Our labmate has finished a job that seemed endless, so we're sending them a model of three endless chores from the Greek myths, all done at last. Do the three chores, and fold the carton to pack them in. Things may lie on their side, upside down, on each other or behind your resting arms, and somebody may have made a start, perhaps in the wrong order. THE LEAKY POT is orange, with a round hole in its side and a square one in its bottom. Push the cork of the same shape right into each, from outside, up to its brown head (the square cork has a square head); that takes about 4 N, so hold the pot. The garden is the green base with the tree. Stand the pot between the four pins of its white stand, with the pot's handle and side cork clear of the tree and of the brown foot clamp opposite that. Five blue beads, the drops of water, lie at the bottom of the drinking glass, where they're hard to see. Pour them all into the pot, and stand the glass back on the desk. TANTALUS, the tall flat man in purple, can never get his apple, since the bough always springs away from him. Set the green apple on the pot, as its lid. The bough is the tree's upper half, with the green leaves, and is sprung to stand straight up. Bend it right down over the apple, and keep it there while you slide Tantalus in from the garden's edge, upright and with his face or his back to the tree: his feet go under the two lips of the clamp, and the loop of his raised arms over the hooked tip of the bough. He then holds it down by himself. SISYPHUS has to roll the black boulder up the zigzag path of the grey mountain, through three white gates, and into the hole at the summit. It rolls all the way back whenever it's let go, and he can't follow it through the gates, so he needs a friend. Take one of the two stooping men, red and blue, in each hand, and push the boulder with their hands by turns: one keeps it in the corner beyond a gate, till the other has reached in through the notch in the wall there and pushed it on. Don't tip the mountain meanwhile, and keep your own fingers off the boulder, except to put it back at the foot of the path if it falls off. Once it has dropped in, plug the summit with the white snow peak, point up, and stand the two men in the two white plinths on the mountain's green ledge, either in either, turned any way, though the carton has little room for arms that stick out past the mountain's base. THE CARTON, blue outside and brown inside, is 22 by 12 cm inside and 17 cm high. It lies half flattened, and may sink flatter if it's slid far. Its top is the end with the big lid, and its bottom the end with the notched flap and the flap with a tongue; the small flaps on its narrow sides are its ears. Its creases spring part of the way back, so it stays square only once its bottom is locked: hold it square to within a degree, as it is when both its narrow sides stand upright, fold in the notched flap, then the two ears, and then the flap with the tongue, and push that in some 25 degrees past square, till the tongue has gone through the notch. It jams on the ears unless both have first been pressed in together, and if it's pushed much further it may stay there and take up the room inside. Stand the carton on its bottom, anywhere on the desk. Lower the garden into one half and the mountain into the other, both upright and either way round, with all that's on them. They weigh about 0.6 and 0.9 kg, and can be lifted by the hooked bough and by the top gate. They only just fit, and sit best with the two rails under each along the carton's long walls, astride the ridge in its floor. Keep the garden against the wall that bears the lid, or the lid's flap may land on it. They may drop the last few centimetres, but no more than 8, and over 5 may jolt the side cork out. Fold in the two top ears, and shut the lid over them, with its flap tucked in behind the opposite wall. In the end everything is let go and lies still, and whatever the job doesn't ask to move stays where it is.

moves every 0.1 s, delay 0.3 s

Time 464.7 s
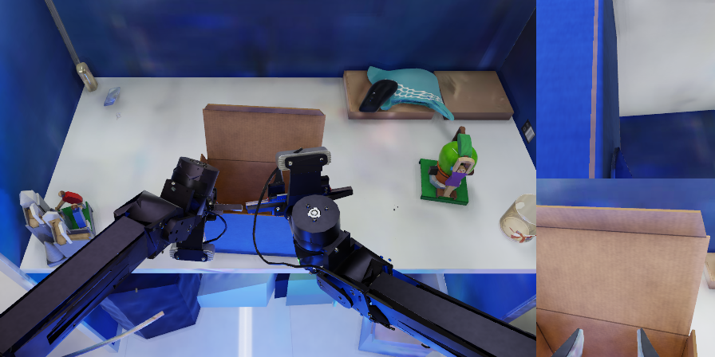C556 R509645357481516597598502519031 L470675360504576565400498508002

R505502501 L509502495497505497498
R504502501 L508503495497504497498
R504502501 L509503495497504497498
R504502501 L509503495497504497498
R504502501 L508503495497504497498
R505502501 L508503495497504497498
R504502501 L508503495497504497498
R502501500 L508503495497504497498
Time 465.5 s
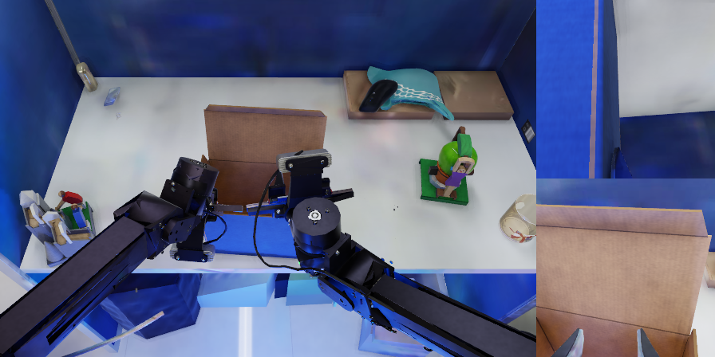C556 R510645357481516597598502519031 L470675359505576565400499509002

R502501500 L508503495497504497498
R502501500 L508502495497504497498
R502501500 L506502496498503498498
R502501501 L506502497498503498498
R502501500 L506501497498502498498
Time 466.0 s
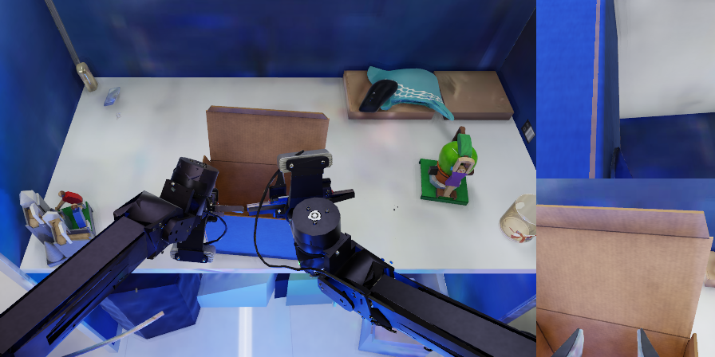C556 R510646357482517597598501518031 L471675359506577564401499510002

L506501497498502498498
L505501498
L505502498
L505502498
L505501498
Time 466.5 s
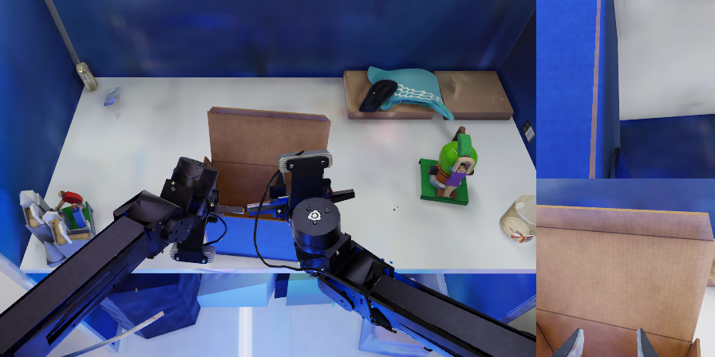C556 R510646357482517597598501518031 L471675359507577563401499511002

L505502498
L505502498
L505501498
L505501498
R515502502498502500514 L505500498
R530504503496503500514 L505499498
R530505502496503500508 L505499498
R528506501496503500500 L504498499500501498530
R531508502495503500500 L504498499500501498530
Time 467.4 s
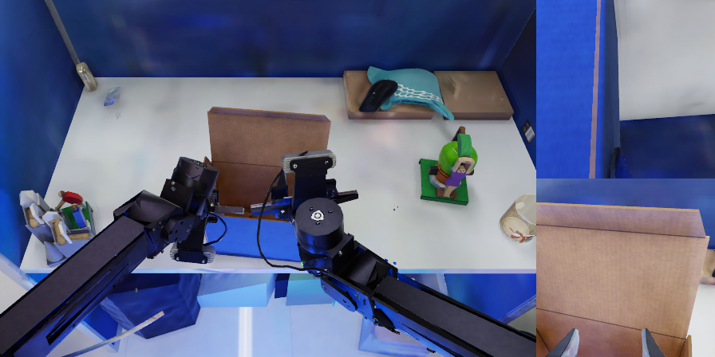C556 R514646357485518597599501515040 L471675358507577563401499512002

R528506502495502500500 L503495503502499497522
R528507503495502500500 L502491507503498497500
R531509504495502500500 L502491507503498497500
R527508504496502501500 L502490507504498497500
R527508506496502501500 L501480499504498497500
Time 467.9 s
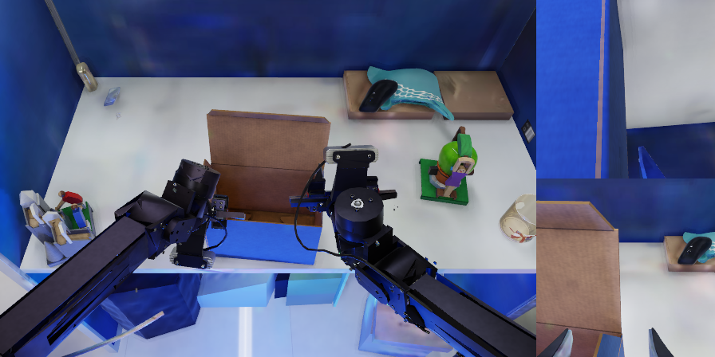C556 R530648359492525597600502508044 L472677356508580559401499515031

R529510508496502500500 L499470492504498497500
R526509507496502500500 L499467492504497496500
R525509508497501500500 L497465493505496496500
R529510510497501500500 L496465491505496496500
R526509509 L497466492505496496500
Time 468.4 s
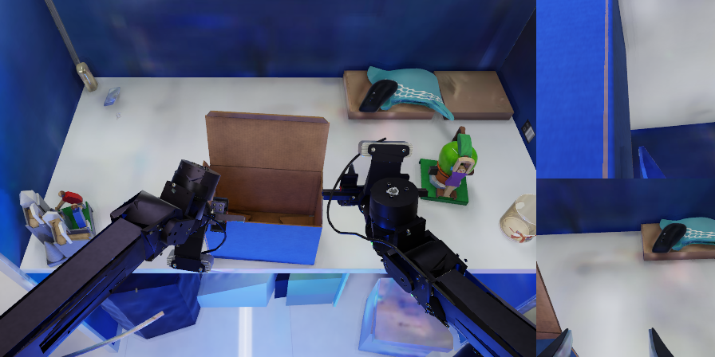C556 R545652362498531595600503502044 L472673353509581558401499516031

R524509510497500500500 L496466493504495494500
R527510512497500500500 L495467492503493493500
R525508511497501499500 L495469493504493492500
R525507511498501499500 L496477498503491488500
R528507513498501500500 L494484502502489484500
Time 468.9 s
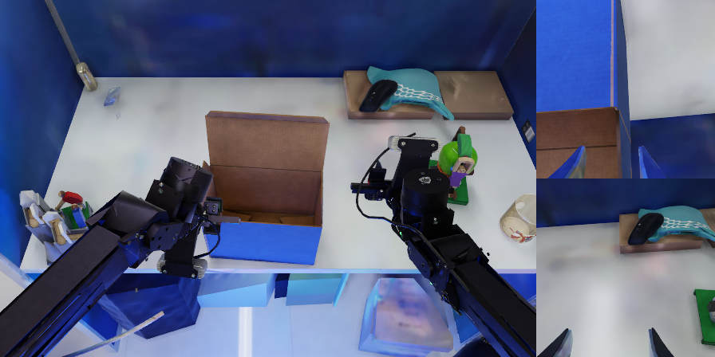C556 R557656366501535594600503498044 L471664347509581558401500516031

R525507512498501500500 L496487503502489484500
R525506512498500500500 L496486505503489484500
R528507513498500500500 L497485506503488482500
R526507511498501499500 L497486507503489484500
R525507511498500499500 L497486507503489483500
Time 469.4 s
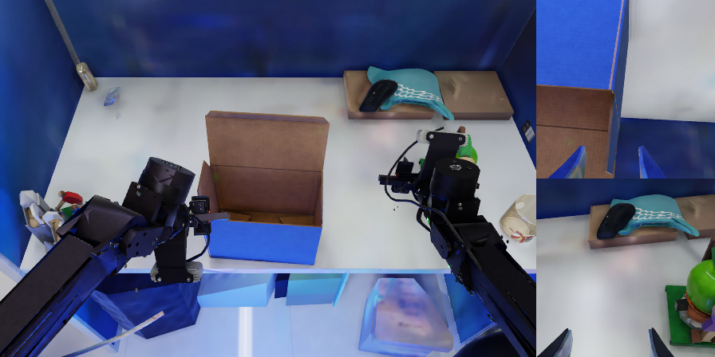C556 R573661372506540591600503492044 L468658342514580558401513505031

R528507513498501499500 L496486507502488482500
R526507511 L496485507502489483500
R525508511497500500500 L497485507502489483500
R526506512498500500500 L497486506502489483500
R526507511498501500500 L497486507503490484500
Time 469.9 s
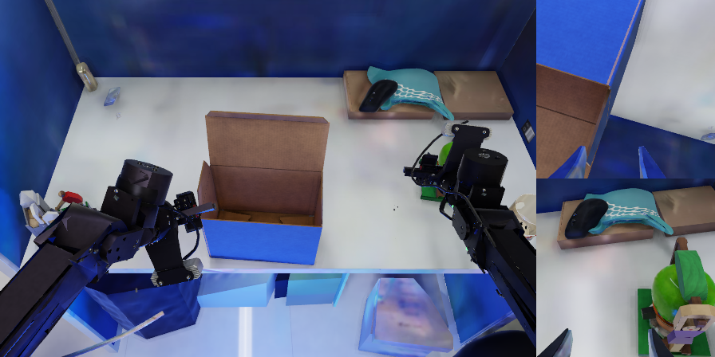C556 R587665377510544589599502488044 L465658341521579558406532491031

R514505507 L499486507504493488500
R510503506499499500500 L499486508504494489500
R510503506499499500500 L499486508503493489500
R512504506498500499500 L499486508503493490500
R510504505 L500486507504494491500
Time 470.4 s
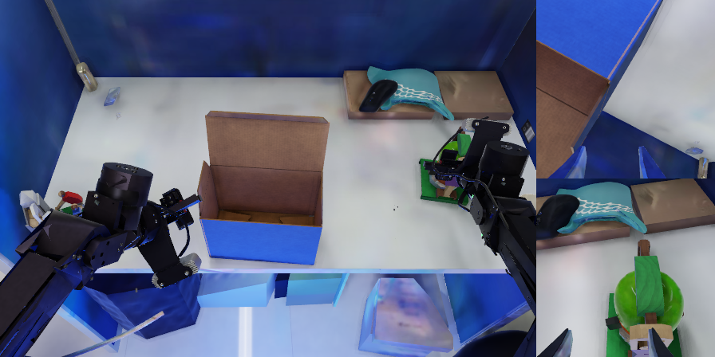C556 R598669382513547587599502485044 L463657341527577559413545481031

R507502505 L500486507504495491500
R507502504 L500486507504495492500
R506502504499499500500 L500487508504495492500
R506502504 L500487508504495492500
R506502504 L500486508504495492500
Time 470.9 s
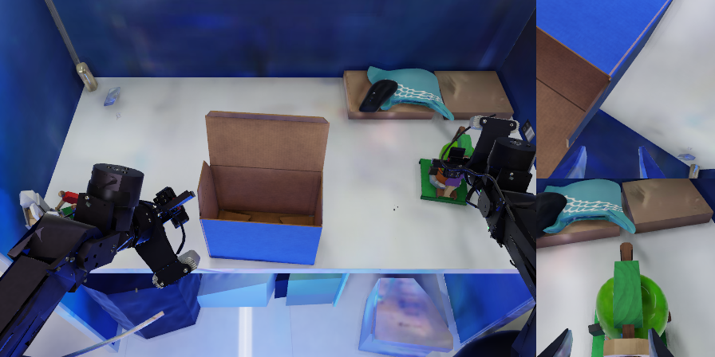C556 R603670383514549586599501484044 L462657340529575559418551475031

R504501503 L500486507504496493500
R501500503 L501486507505497495500
R499499503 L501487507505497495500
R498500502 L501487508505497495500
R498500502 L501487508505497496500
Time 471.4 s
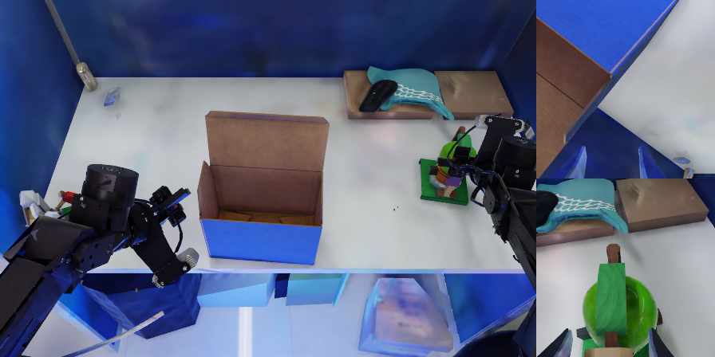C556 R606671384514550586599501483044 L461657340531575559421555473031

R498500502 L501487508505497496500
R498500502 L501487508505497496500
R498500502 L501487508505497496500
R498500502 L501487508505497496500
L501487508505497496500
L500489506504498497500
L500493504502498498500
L499496502
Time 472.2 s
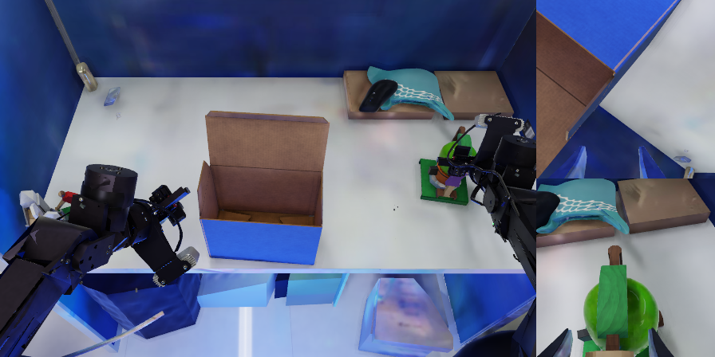C556 R606671385514550586599501484044 L462656341531574560421556473031

L499497502
L499497502
L499497502
L499498501
hold
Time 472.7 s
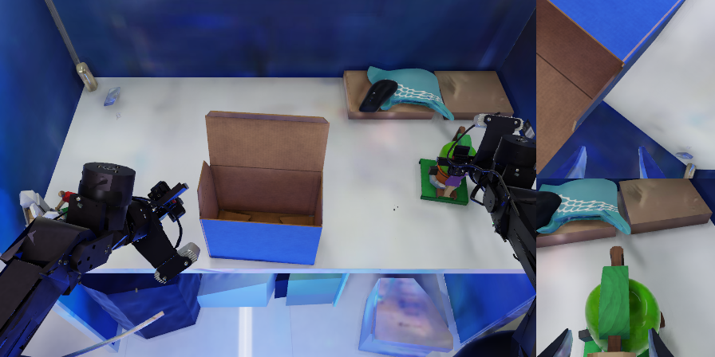C556 R605671385513550586599501484044 L462654342532571562423558473031

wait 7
R502504508500502500500 L497498501499497493500
R504509516 L493498500497493486500
R506511518 L493499499495491481500
R506509517501502500500 L494500498494491480500
R505506516 L495500499494492480500
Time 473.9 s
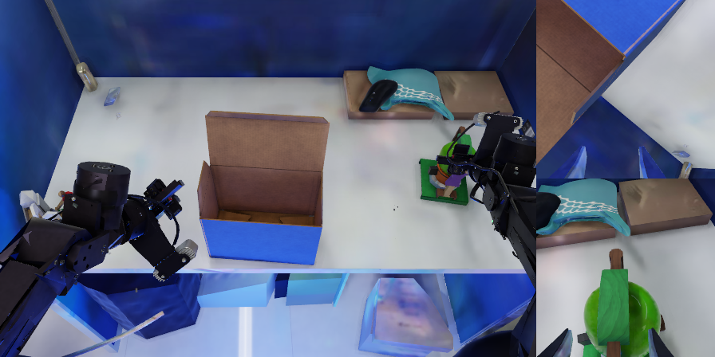C556 R606672387514550586599501484044 L460653342533570564427562470031

R505506515 L495499499494492480500
R504502509 L498500499496496487500
R503499504501502500460 L498500499496496486500
R502497501501501500460 L496501499495495483500
R502499500500501500471 L494500500494494482500
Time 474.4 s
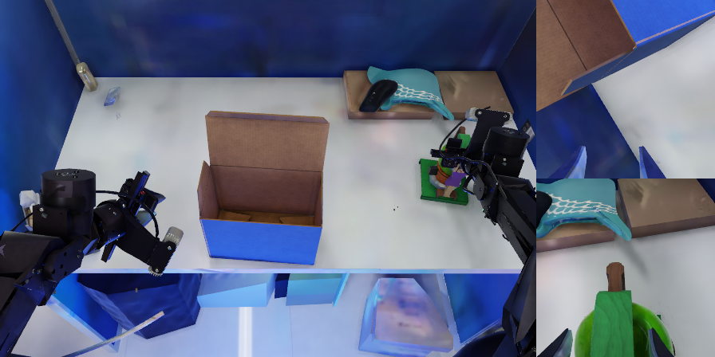C556 R607677395514550585599501483044 L455653342542563565453576456031

R500499500500500500479 L496500500494495483500
R500499500501500500479 L498500500495496486500
R500499500501500500479 L498501500495497487500
L497501500495497486500
L497502500495497486500
